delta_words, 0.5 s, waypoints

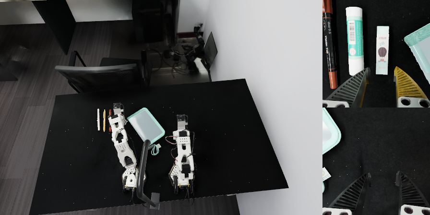R 83 880 340, 0 95 32, 100 -1 6, 29. L -236 940 439, -6 96 28, 99 3 12, 26. Camera 976, -2 87 49, 100 2 0

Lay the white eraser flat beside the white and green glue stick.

R right 0 tipaway 0 L left 24 up 83 near 21 tipaway 13 cw 5 tipleft 11 open 19
